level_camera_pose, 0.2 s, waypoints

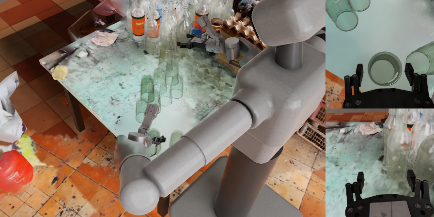R 117 980 1247, -76 28 59, 62 2 79, 70. L -23 1072 762, 20 70 68, 96 0 -28, 69. Camera 1176, 1 76 64, 100 -2 0
R529745562424528559562502579070 L494768440520570568596500472069

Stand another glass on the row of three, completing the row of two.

L495769441520570568596500471061
